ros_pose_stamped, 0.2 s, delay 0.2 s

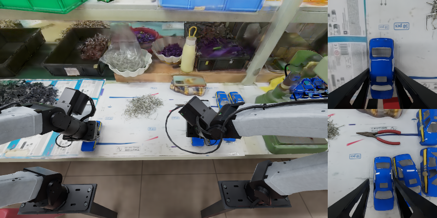R 232 -153 42, 57 -3 -82, -2 -100 1, 55. L 213 264 25, 33 0 -94, 0 -100 0, 52. Camera -92 -7 552, 63 -3 -77, -2 -100 2
right_pose: {position: {x: 0.2319, y: -0.1535, z: 0.0421}, orientation: {x: 0.954, y: -0.009, z: 0.298, w: 0.010}}
right_gripper: {position: 0.0546}
left_pose: {position: {x: 0.2128, y: 0.2636, z: 0.0249}, orientation: {x: 0.985, y: 0.002, z: 0.170, w: 0.001}}
left_gripper: {position: 0.0517}

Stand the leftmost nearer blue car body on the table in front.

right_pose: {position: {x: 0.2319, y: -0.1536, z: 0.0417}, orientation: {x: 0.954, y: -0.009, z: 0.298, w: 0.010}}
right_gripper: {position: 0.0262}
left_pose: {position: {x: 0.2113, y: 0.2638, z: 0.0203}, orientation: {x: 0.986, y: 0.002, z: 0.169, w: 0.000}}
left_gripper: {position: 0.0700}
